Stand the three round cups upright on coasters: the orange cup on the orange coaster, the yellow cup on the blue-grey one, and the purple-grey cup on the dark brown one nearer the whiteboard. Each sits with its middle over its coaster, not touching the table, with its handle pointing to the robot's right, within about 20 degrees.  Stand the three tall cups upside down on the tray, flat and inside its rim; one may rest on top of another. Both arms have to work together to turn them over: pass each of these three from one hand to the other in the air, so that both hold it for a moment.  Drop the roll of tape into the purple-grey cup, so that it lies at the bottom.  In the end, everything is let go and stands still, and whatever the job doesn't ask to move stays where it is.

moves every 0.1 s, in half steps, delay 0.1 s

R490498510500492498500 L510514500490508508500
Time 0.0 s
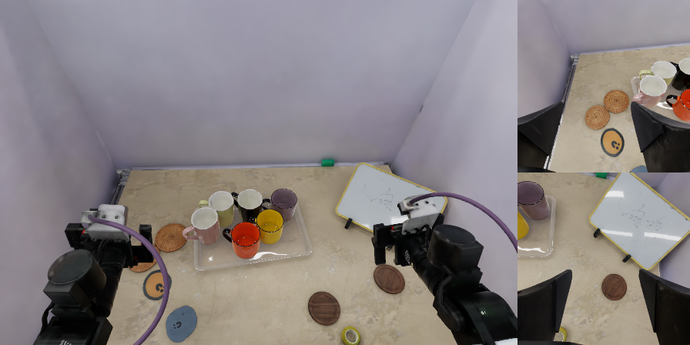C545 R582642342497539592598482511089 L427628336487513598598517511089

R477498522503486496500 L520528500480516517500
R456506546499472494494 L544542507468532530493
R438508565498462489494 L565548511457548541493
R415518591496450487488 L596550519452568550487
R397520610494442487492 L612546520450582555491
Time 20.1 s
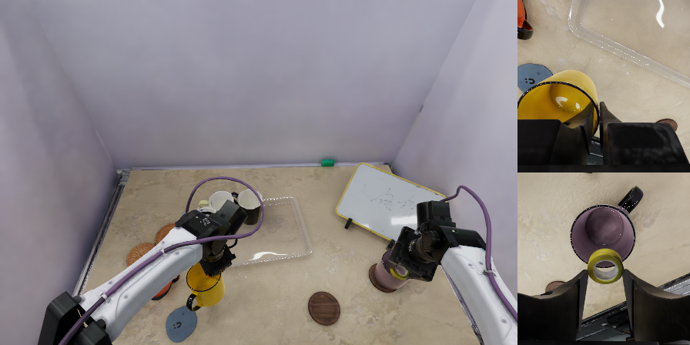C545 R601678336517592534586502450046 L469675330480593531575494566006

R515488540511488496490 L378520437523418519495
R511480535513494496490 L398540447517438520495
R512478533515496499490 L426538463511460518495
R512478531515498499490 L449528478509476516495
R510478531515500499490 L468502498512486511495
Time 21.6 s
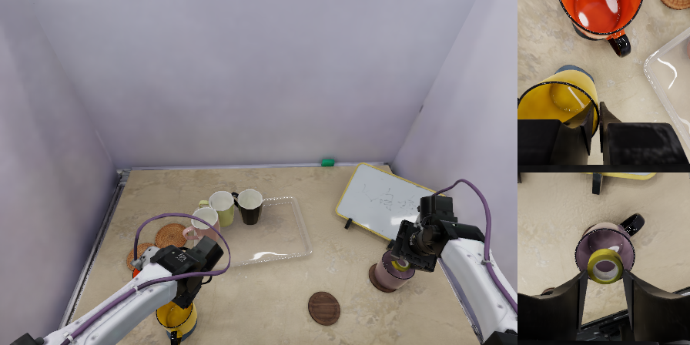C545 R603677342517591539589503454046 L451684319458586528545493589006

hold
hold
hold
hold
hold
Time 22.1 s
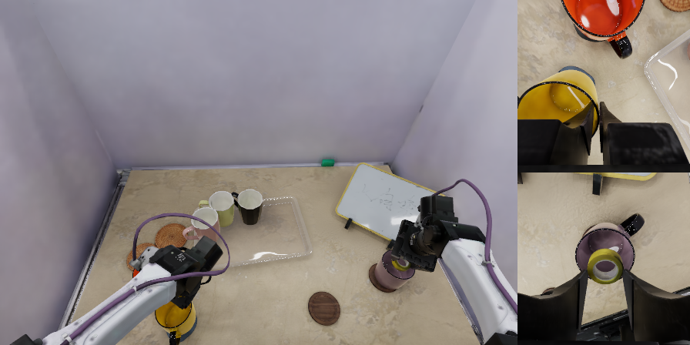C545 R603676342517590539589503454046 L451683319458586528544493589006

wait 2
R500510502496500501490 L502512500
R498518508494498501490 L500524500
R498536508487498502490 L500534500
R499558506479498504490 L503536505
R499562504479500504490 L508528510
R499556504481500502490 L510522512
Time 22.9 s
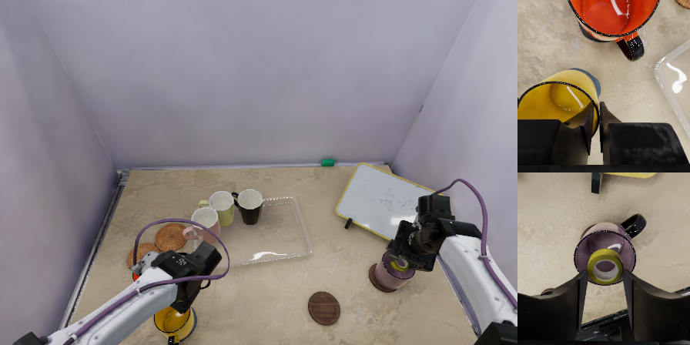C545 R603681342516593533589501454046 L450689318457586527545495589006

R499534504489498502490 L510514512
R499524504 L508510510
R501518504496500499514 L507508507
R499518506498498500509 L507508507
R499518504498498500508 L505508505
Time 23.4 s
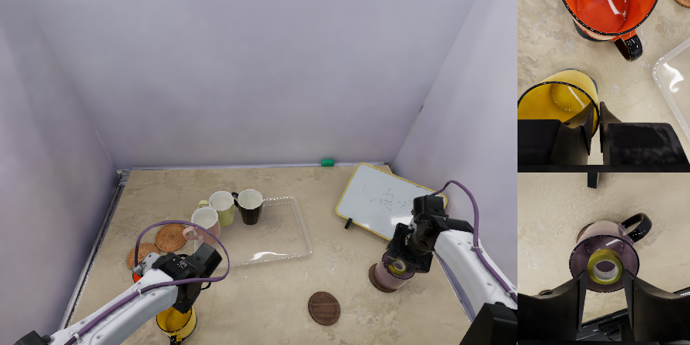C545 R603683342515594530589500454056 L451690319458586529545492589006

R499518504 L504508503
R498494502504500499500 L502506500498500502531
R494470499513500498500 L502506500498500500531
R481426504533504507500 L502506500498498500528
R467386512555508513500
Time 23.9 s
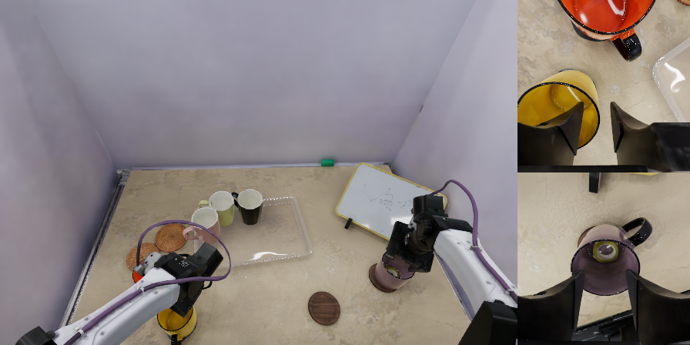C545 R603682343515593534589502454055 L451691319458586528545493589036

R432370515570512536506 L498480498505498495500
R403376516579514556506 L497458493512498492500
R373400514574508580512 L501428494519502487500
R353416512569498597508 L504402493524508482500
R338416515561482606513 L510402490516522483500
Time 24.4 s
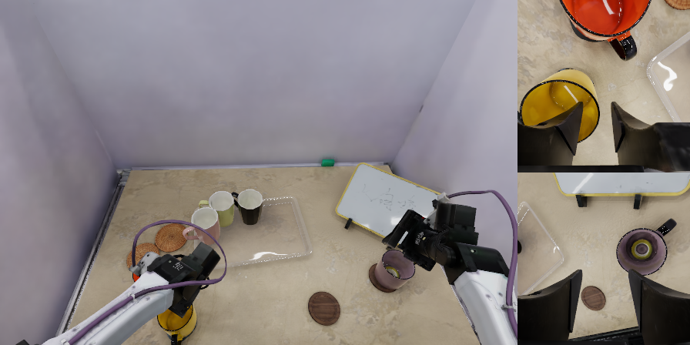C545 R588660345497569572579546459067 L451684319462586534545485588036

R334408516558470609509 L518408489507538485500
R333400510551454606514 L526436481492562490500
R337396499545442601509 L528460471482582497500
R356408494534440584511 L531472465480604500500
R374420489525440570506 L538470465484618501500
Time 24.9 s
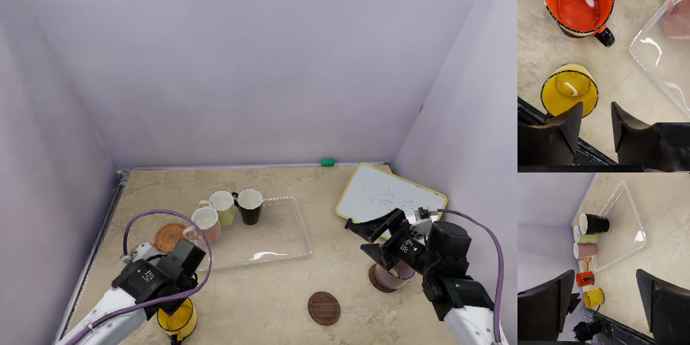C545 R560649347449532580542590491084 L452674316478588542570484570036

R408440492515452550506 L541468467492628500500
R436458492510464534500 L544468472500632500500
R463470489508478520500 L545470478508626500500
R480480488506486513500 L544474482513620498500
R488492489502492509500 L539494487511598498500
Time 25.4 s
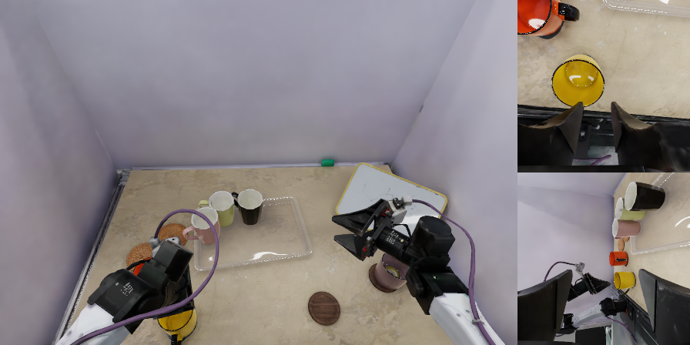C545 R549642347429515569523597503089 L456670310505590544599491509036

R492500490501494506500 L535514489508580500500
R493504493499494504500 L528530491502554498500
R493506493497494504500 L524532494499536496500
R493506493 L522516500502522492500
R497504495 L524504505502514490500
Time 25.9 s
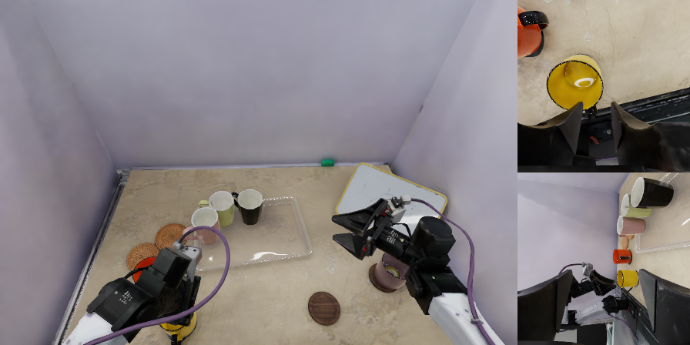C545 R548641347427513567521598503089 L457676307513591539597495478036

R497502495 L525496507504510489500
L523494507504508489500
L523494507504508489500
L522494504502506488500
L520496504502506490500
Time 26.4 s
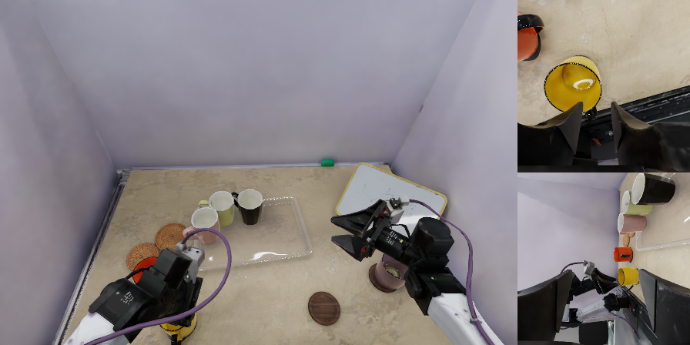C545 R547642346427513567520598503089 L458676308516590540597494475036

L514496503501504494500
L508498502
hold
hold
hold
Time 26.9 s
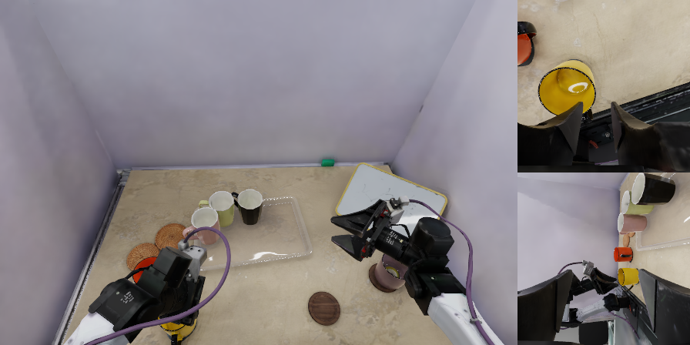C545 R547642346427513567520598503089 L460675308520589540596491473036

hold
L498510500
L498520500498500502500
L498544500493500505500
L500562502491500506500
L499572504488500508500
L501570506489498506500
L502550509493498503500
